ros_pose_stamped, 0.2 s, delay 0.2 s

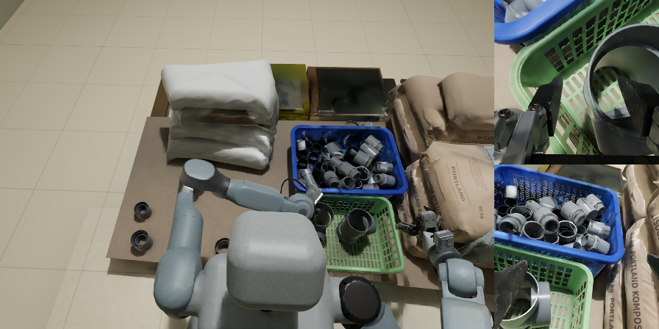R 326 -521 382, 87 0 -50, 15 -95 26, 101. L 405 -214 198, 40 -32 -86, -62 -78 0, 50. Camera -91 39 1337, 52 2 -85, 4 -100 0
right_pose: {position: {x: 0.3265, y: -0.5208, z: 0.3820}, orientation: {x: 0.856, y: 0.132, z: 0.495, w: 0.076}}
right_gripper: {position: 0.1014}
left_pose: {position: {x: 0.4045, y: -0.2138, z: 0.1982}, orientation: {x: 0.911, y: -0.316, z: 0.250, w: 0.087}}
left_gripper: {position: 0.0496}

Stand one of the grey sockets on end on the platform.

right_pose: {position: {x: 0.3265, y: -0.5210, z: 0.3820}, orientation: {x: 0.856, y: 0.132, z: 0.495, w: 0.076}}
left_pose: {position: {x: 0.3666, y: -0.1345, z: 0.1968}, orientation: {x: 0.944, y: -0.255, z: 0.188, w: 0.087}}
left_gripper: {position: 0.1012}
